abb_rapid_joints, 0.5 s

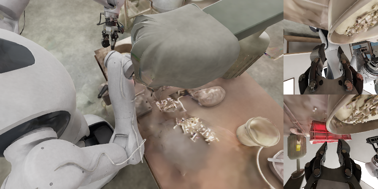R joints -49 -82 38 -106 104 -39 -79, 454 59 147, 62 30 -72, -35 93 8, 32. L joints 152 62 -110 -66 -84 19 -80, 375 268 128, -49 -39 -78, 49 -86 12, 34. Camera 175 -337 771, 25 35 -90, 82 -58 0
T_ROB_R: MoveAbsJ [-49.1,-82.1,37.7,-105.8,104.2,-39.3,-78.8], vmax, fine, tool0;
T_ROB_R: g_MoveTo 32.2;
T_ROB_L: MoveAbsJ [152.0,61.6,-109.8,-65.7,-83.7,18.6,-80.1], vmax, fine, tool0;
T_ROB_L: g_MoveTo 33.9;

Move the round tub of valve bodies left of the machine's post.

T_ROB_R: MoveAbsJ [-49.1,-81.1,37.3,-108.5,103.3,-40.1,-80.8], vmax, fine, tool0;
T_ROB_R: g_MoveTo 34.4;
T_ROB_L: MoveAbsJ [152.0,62.0,-109.5,-63.0,-83.1,18.2,-82.3], vmax, fine, tool0;
T_ROB_L: g_MoveTo 34.5;
